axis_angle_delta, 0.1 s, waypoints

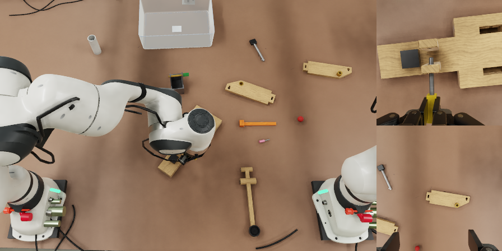R 589 -564 439, 5 -1 -100, 1 -100 1, 88. L 136 -17 95, 7 4 -100, 76 -65 3, 12. Camera -239 -15 1154, 42 1 -91, 0 -100 -1

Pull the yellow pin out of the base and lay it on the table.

right gripper: 8.8
left position: -0.4 -0.8 0.0; rotation: -0.39 0.52 -0.76 1.4; gripper: 0.0
